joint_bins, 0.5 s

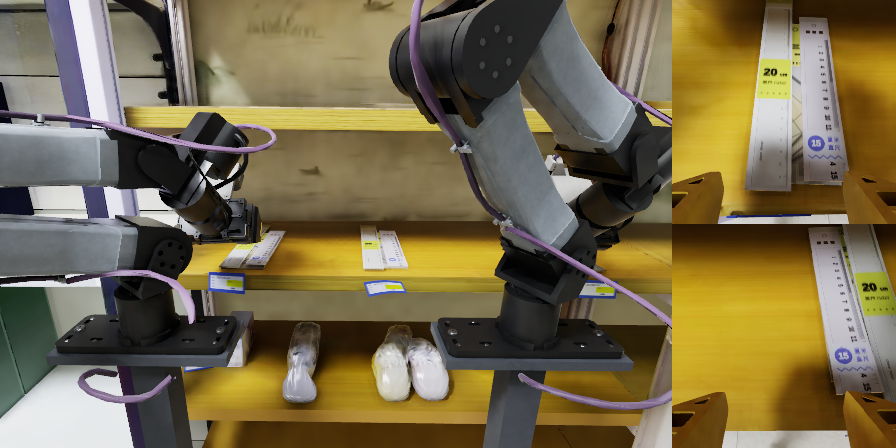R joints -63 49 16 -27 -44 -50, 186 -341 63, 79 0 -62, 0 -100 0, 55. L joints -39 17 10 -35 -28 -27, 189 178 69, 80 -3 -60, -2 -100 4, 56. Camera -414 -8 282, 95 2 -31, 2 -100 0

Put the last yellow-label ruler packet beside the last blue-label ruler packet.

128 128 128 128 128 128 154 128 128 128 129 128 129 158
